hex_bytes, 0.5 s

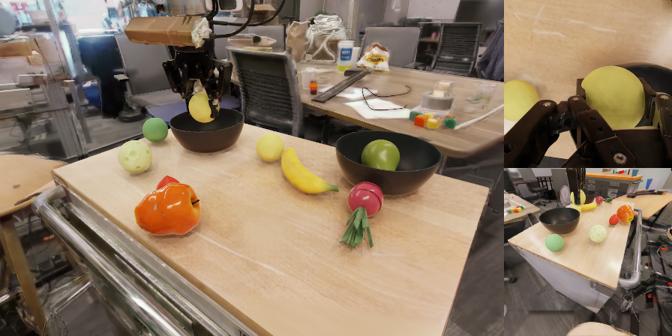R -102 181 586, 2 100 2, -90 1 44, 49. Camera 292, -2 47 88, 100 3 0

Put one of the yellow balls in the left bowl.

6F89819A9813802859E38
